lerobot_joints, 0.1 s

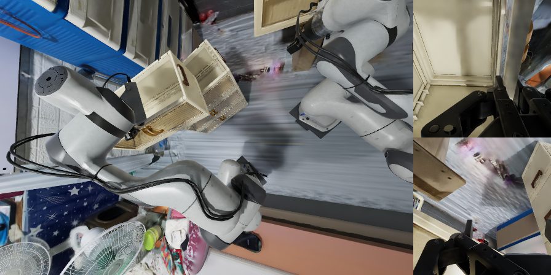R joints -6 -89 -8 -167 -5 106 -10, 241 -357 683, 46 -1 -89, -1 100 -1, 88. L joints 34 -30 -27 -97 8 83 -60, 401 344 922, 14 39 -91, -93 36 1, 14. Camera 5 21 1372, 30 25 -92, -63 -67 -39
{"right_j1.pos": -6.5, "right_j2.pos": -88.7, "right_j3.pos": -7.9, "right_j4.pos": -167.0, "right_j5.pos": -5.4, "right_j6.pos": 106.2, "right_j7.pos": -9.9, "right_grip.pos": 100, "left_j1.pos": 33.6, "left_j2.pos": -30.2, "left_j3.pos": -27.4, "left_j4.pos": -97.4, "left_j5.pos": 7.9, "left_j6.pos": 82.9, "left_j7.pos": -59.6, "left_grip.pos": 16}

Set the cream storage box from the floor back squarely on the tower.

{"right_j1.pos": -6.5, "right_j2.pos": -88.7, "right_j3.pos": -7.9, "right_j4.pos": -167.0, "right_j5.pos": -5.4, "right_j6.pos": 106.2, "right_j7.pos": -9.9, "right_grip.pos": 100, "left_j1.pos": 34.6, "left_j2.pos": -26.6, "left_j3.pos": -32.2, "left_j4.pos": -90.2, "left_j5.pos": 7.2, "left_j6.pos": 79.5, "left_j7.pos": -66.2, "left_grip.pos": 0}
